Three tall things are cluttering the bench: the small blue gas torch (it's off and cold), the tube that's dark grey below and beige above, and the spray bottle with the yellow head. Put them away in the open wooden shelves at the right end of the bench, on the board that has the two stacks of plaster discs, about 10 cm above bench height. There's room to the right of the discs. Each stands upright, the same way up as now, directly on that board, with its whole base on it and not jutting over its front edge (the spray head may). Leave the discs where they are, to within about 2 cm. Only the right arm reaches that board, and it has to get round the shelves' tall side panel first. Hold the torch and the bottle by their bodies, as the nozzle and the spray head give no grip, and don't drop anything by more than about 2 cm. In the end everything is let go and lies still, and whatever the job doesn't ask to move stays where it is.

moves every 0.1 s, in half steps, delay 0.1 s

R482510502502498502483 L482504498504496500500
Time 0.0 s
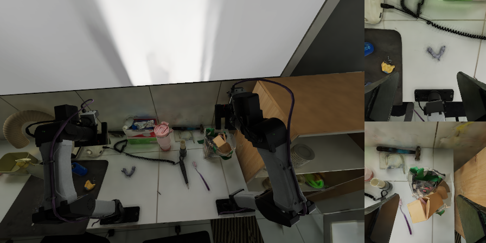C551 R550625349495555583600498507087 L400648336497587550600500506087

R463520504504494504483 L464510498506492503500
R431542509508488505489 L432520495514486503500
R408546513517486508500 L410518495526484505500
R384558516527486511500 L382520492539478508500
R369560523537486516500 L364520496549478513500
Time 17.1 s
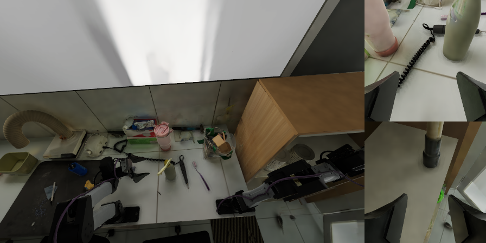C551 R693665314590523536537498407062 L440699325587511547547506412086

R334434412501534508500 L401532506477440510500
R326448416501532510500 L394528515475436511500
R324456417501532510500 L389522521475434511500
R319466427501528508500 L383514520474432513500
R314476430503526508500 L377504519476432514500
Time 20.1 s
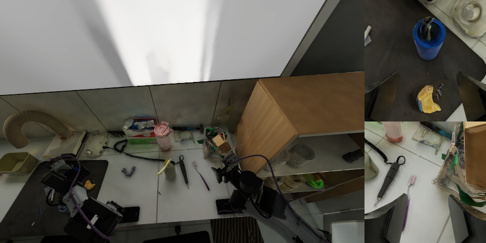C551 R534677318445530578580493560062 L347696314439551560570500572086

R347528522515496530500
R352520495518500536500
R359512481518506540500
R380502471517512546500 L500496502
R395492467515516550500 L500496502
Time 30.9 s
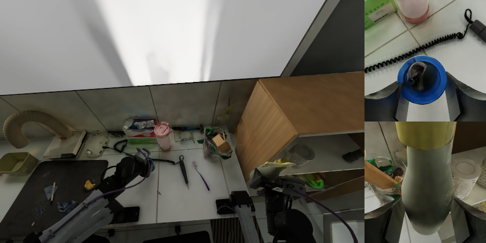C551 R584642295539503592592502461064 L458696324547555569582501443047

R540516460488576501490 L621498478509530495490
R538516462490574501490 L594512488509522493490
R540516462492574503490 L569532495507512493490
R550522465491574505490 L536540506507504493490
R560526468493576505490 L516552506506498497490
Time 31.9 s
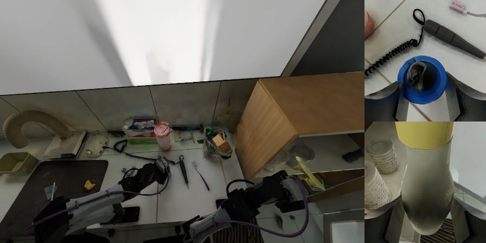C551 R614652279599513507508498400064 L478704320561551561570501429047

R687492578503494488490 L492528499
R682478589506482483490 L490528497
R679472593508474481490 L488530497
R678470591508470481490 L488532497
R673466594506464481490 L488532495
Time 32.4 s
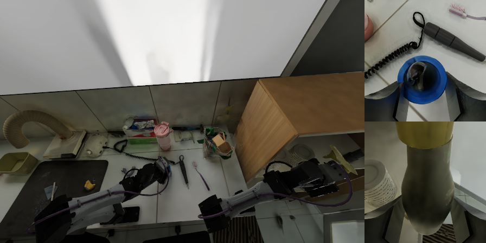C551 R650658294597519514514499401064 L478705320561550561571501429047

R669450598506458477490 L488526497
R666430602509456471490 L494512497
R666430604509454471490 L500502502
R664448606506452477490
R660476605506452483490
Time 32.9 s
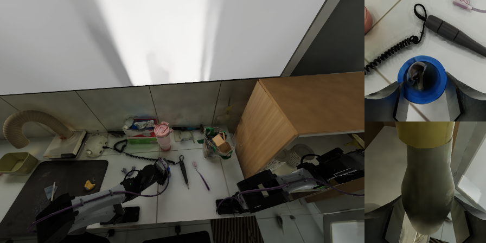C551 R684658311592516536536501407064 L477708320560551562571501430047

R656498603503452486490
R641522597503454488490
R629540592501456490490
R593552572501466490490
R566558557501474492490
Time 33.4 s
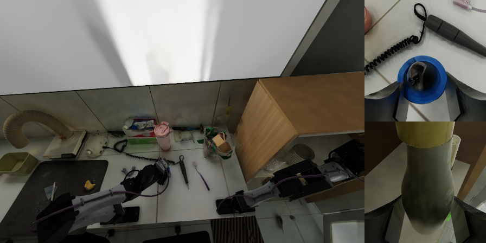C551 R713665328581512558558502418064 L477708320560552562571502430047

R536554538501482492490
R525542529501488492490
R518528522501492490490
R512522517501494490490
R508524517501494492490
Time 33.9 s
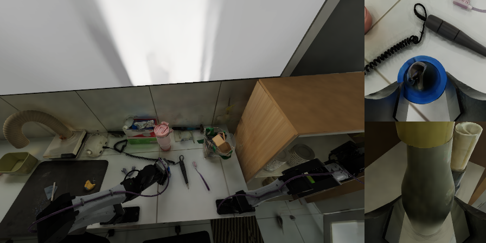C551 R717673331578511562562502422064 L477708320560552562571502430047

R507536515498494496490
R505542515
R503546512498496504490
R501546512498496504490
R501542512498496504490
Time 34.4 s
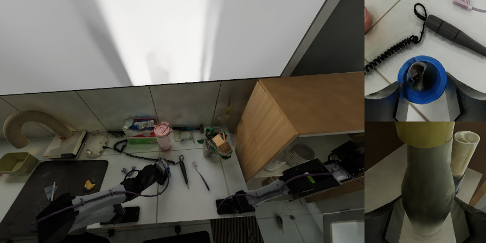C551 R718672332578508562562500422064 L477708320560552562571502430047

R501542512498496504490
R501544512498496504490
R499542512497496506490
R497532508498496504490
R496514504
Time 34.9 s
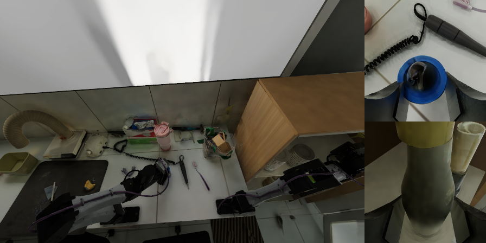C551 R719677332577509563563500423064 L477708320560552562571502430047

R496502502
R498502502
hold
hold
R498502500500500502523 L500500498498502500519
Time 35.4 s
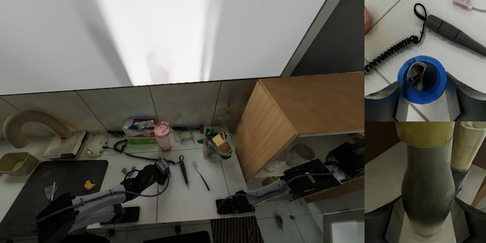C551 R718677333577509564564500423064 L477708320560552562571502430047

R498502500500500502523 L500500498498502500519
R498502500500500502521 L500500498498502500518
R496512500499502506500
R483514486499502508500 L489492489
R468512475499502508500 L480482478
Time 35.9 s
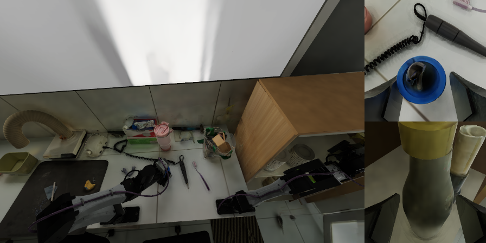C551 R718677333577508564564499423085 L477707320560551562571501430065

R439500449497504508500 L458462463498498500500
R418468433 L439450451
R397426407498514498500 L410446460491486509500
R387406392496524498500 L390450474484478516500
R372406392494534503500 L377454505478464522500
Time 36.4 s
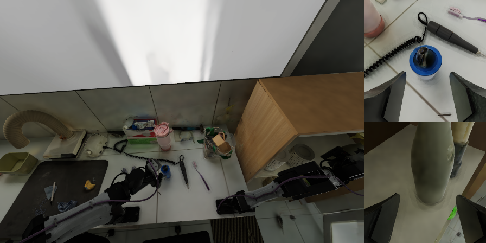C551 R701673321579511561561501421085 L468694315560546565573500432065

R366424394493542511500 L367454526476454522500
R360454395492548519500 L364470530472452521500
R356482393493552525500 L367478526470454517500
R352502394495554530500 L386486516472462513500
R346512396497556530500 L407490508475472511500
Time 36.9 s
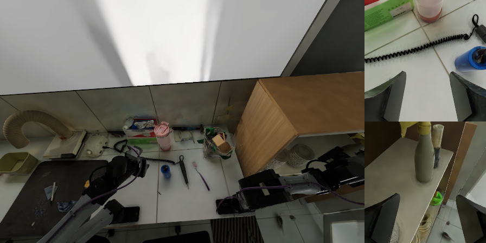C551 R672651305590508542542497410085 L441682326529556578594500465065

R339520401499554530500 L432498497479482510500
R335528408501552530500 L448496493481488508500
R332536418501544528500 L473496489487496505500
R329544424501538528500 L487494489492502503500
R327554428501528528500 L497496488494506501500
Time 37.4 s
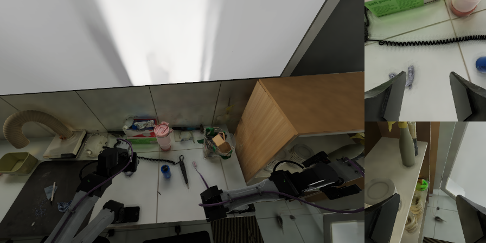C551 R636641289598505518518498402085 L431682328518564575597500476065

R324558435499520528500 L499494490496504502500
R319558457499500526500 L501492490
R313550479498480522500 L501492492
R331548499496456522500 L501492494
R352554511494438523500 L500496496
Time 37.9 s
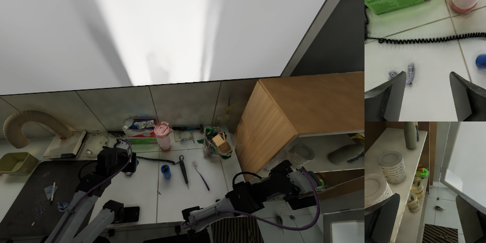C551 R601642286594505533533499406085 L431681327519564574597500475065

R389564523489426527500 L500500496
R414568519485424527500
R430560519486424523500
R436550515486424519500
R443542510487428513500
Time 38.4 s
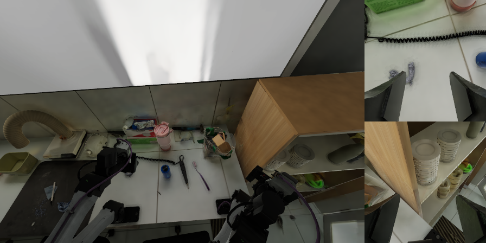C551 R586649295561516578579498439085 L431682327519565574597501475065

R449538509489430511500
R451538511489430509500
R452540515487428507500
R448548521485430505500
R443558526483430504500
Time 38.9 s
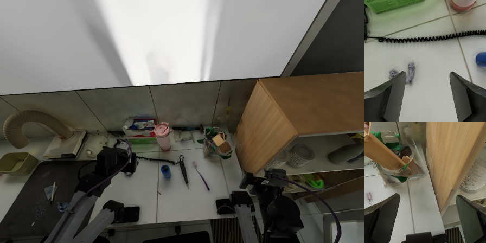C551 R573653301503521598600498497085 L431682327519565574597501475065

R424568534486432503500
R405566542490430501500
R386568554494440501500
R367564561496442504500
R358566566499452506500
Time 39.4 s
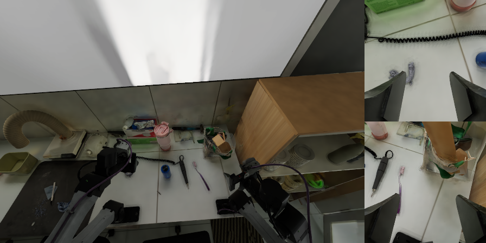C551 R550671312455533583588499548085 L431682327519565574597501475065

R345564564502448504500
R334562547505450507500
R337554537509458511500
R334548515513464513500
R335542503514472518500
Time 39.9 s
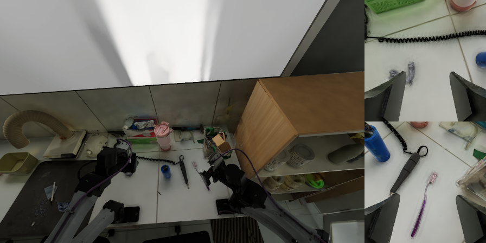C551 R517692316429540558563498578085 L431682327519565574597501475065

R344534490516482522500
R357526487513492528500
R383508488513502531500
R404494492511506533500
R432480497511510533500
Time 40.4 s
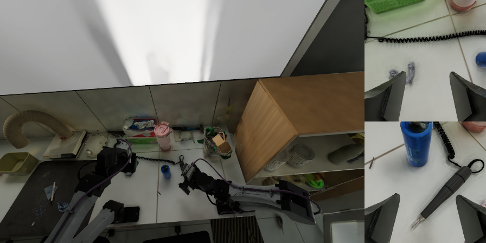C551 R492705310420536548550495586085 L431682327519565574597501475065

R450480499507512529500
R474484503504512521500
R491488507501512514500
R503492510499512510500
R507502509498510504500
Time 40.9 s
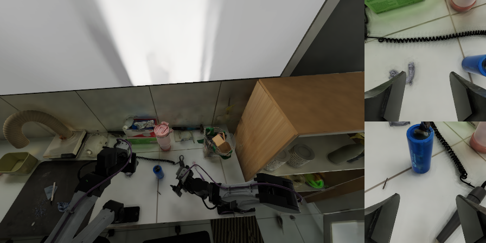C551 R486701309417525550552498586085 L431682327519565574597501475065

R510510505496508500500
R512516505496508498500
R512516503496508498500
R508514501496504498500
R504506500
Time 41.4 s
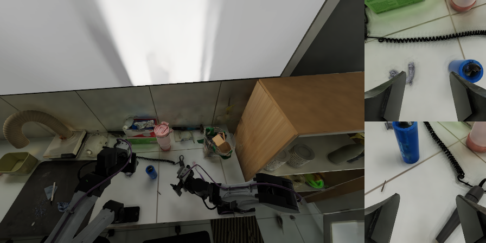C551 R487703310419526553555499584085 L431682327519565574597501475065

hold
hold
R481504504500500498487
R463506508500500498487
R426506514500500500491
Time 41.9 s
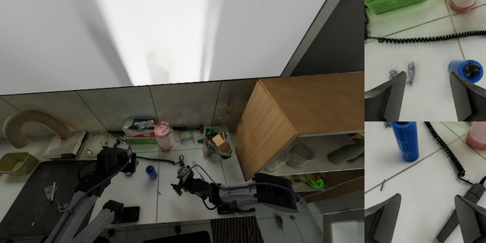C551 R486708310421531553555498584073 L431682327519565574597501475065

R389486521503500508500
R361472526505500515500
R354472527504500517500
R362476530505500515500
R372484533503500512500
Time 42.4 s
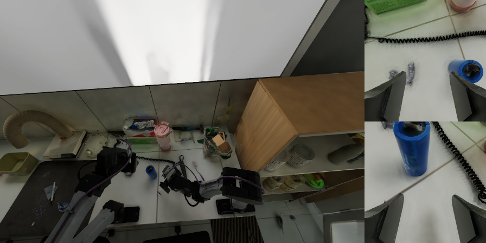C551 R463711315421530553555498583073 L431682327519565574597501475065

R396488535503500510500
R418492538503500508500
R438494534501498506500
R450492535501498506500
R463488528501498506500
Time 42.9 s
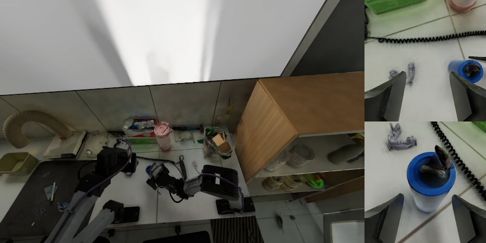C551 R451712320421528555557499582073 L431682327519565574597501475065

R474488517502496504500
R479486510502496504500
R481486508502496504500
R481486508502496504500
R481486508502496504500
R483488508
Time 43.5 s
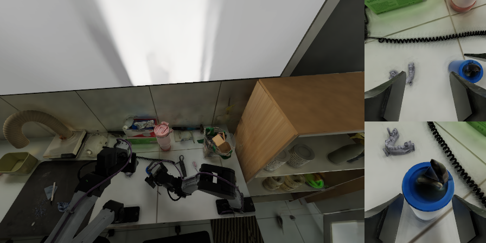C551 R449712321421527554556499583073 L431682327519565574597501475065

R491494505
R496498502
hold
hold
hold
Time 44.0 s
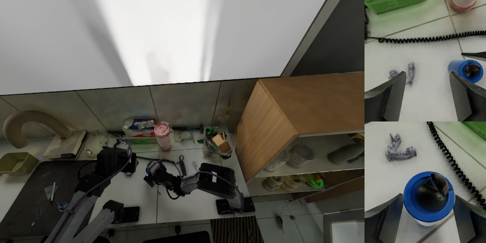C551 R448711321420527553555500583073 L431682327519565574597501475065

hold
R500500502502500500460
R500500500502500500460
R500500500500500500460
R500500500500500500460
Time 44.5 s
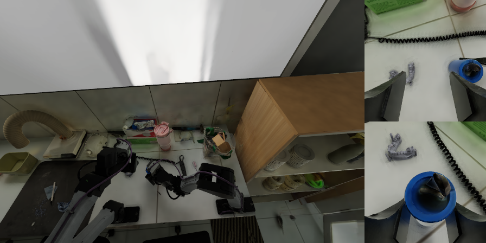C551 R448711321420526553555499583047 L431682327519565574597501475065

R502498502500500500460
R500498500500500500460
R504486498
R510476497
R523456496
R535436496
R539428496
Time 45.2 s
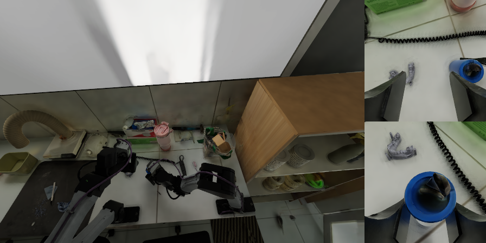C551 R449709321420528553555499583047 L431682327519565574597501475065

R540434498
R534464498
R529490495
R523500492
R519494494
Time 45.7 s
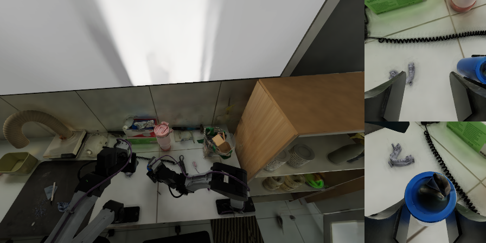C551 R452702322420527554555499583047 L431682327519565574597501475065

R517490494
R517488494
R513486495
R506486499
R502492498
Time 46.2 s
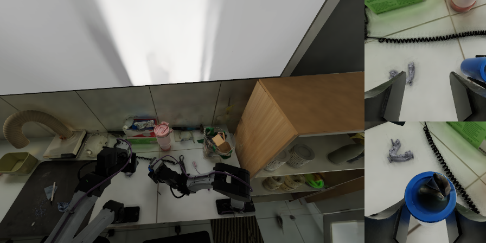C551 R454700321420526553555499583047 L431682327519565574597501475065

hold
hold
hold
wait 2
R512486501
R526472503
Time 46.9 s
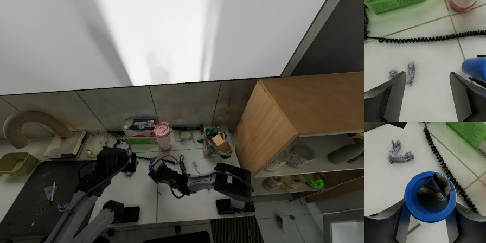C551 R454700321420527553555499583047 L431682327519565574597501475065

R556446506
R579426510
R613416512
R633418512
R650434508499500492490
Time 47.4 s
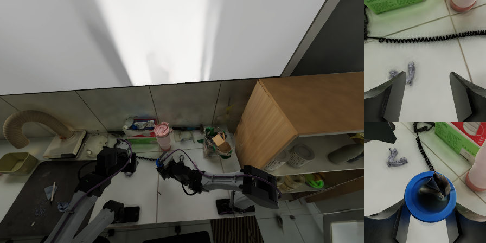C551 R472682323419521555557501582047 L431682327519565574597501475065

R657450502497500488490
R660472492494502483490
R662486487490504479490
R665500477488510479490
R666508469486514478490
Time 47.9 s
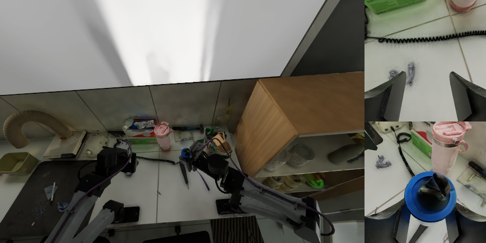C551 R510663325425516565565500576047 L431682327519565574597501475065

R666508455484524480490
R664500447484530482490
R662486430487540489490
R663486422487550491490
R662494416485560490490
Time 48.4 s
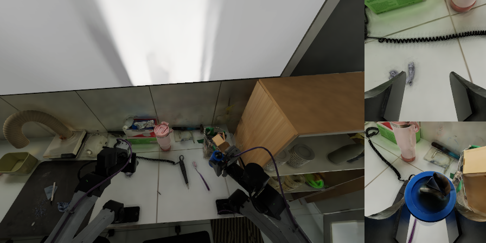C551 R541658316442517580581499559047 L431682327519565574597501475065

R669502425483578492490
R657506438483592494490
R633508441484592498490
R606506449486594501490
R585498453489592505490
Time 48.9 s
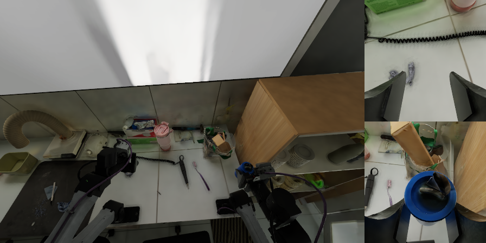C551 R572658303503523597600498498047 L431682327519565574597501475065

R569488455495590506490
R555482457499584506490
R544478462500580504490
R542476468502578504490
R543472474502576504490
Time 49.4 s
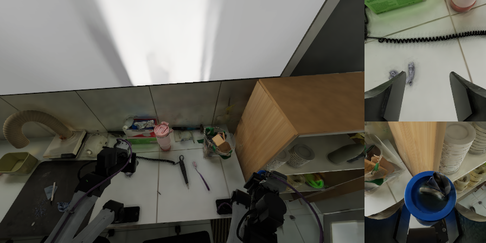C551 R585656293563524574576499435047 L431682327519565574597501475065

R550472479500576504490
R578466482500574504490
R606458485500572500490
R644448503502548496490
R677446516503530492490
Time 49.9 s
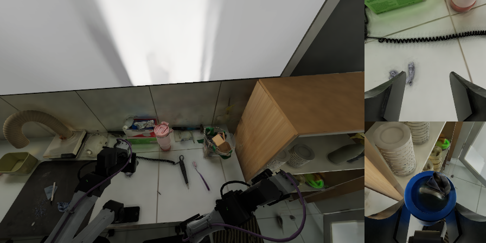C551 R601654287590529531532500405047 L431682327519565574597501475065

R694454544503498492490
R702454551503486488490
R698456571504464482490
R693458582504450478490
R690468584506444477490
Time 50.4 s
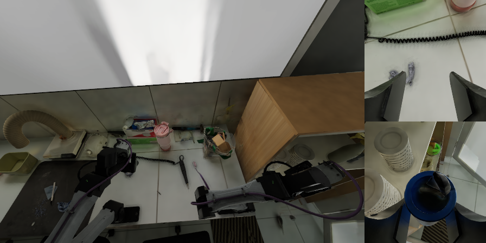C551 R638655296585536539541503409047 L431682327519565574597501475065

R686472584506438477490
R678470591507430473490
R673464596509426469490
R662474603510424465490
R654498606509424469490
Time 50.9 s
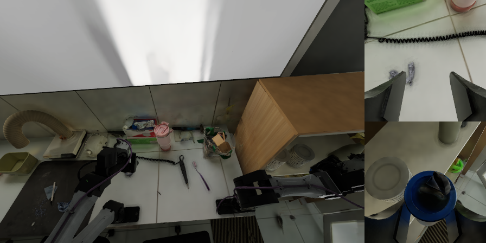C551 R669663310566535566569507428047 L431682327519565574597501475065

R632530604507430475490
R614552602506434481490
R575558592506446483490
R548558579506458484490
R522548557505472488490
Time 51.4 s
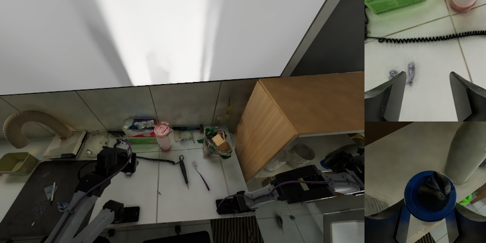C551 R691678325543530585589504454047 L431682327519565574597501475065

R518536544505480488490
R515530534505486490490
R509534529505488494490
R503542524504488498490
R500552524502490502490
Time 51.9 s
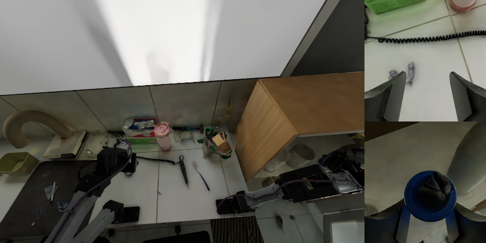C551 R694679327542526587590499457047 L431682327519565574597501475065

R498550524502490504490
R496544522501490506490
R496536522501490506490
R496534522501490506490
R496534522501490506490
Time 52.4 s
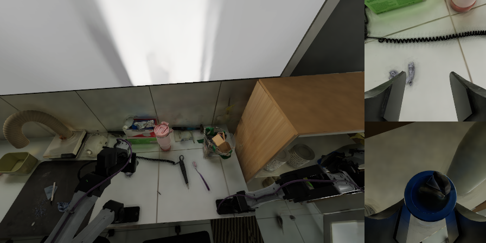C551 R694681327541526587591498458047 L431682327519565574597501475065

R496534522501492506490
R496528520501492506490
R497512512
R497504506
R500504502
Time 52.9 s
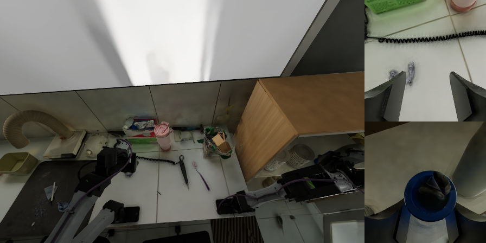C551 R693685330538526589592500461047 L431682327519565574597501475065

R500504502
R502504500
R502504500
R502504500
R500504498
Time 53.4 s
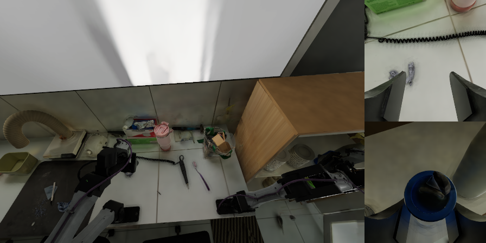C551 R693685330537525589592500462047 L431682327519565574597501475065

R500504498
R500504498
R500504498
R500504498
R500504498500502502519
R500504498500502502519
R500504498500502502518
hold
